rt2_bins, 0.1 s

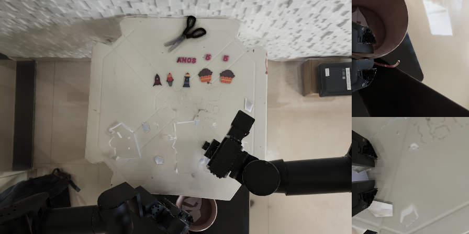R 266 -89 13, 0 0 -100, -51 -86 -1, 23. L 2 6 -35, -50 -49 -72, -81 54 20, 10. Camera 315 -4 895, 7 6 -100, 2 -100 -5

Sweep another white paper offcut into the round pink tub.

0 124 131 128 129 127 133 180 128 128 128 128 128 128 255
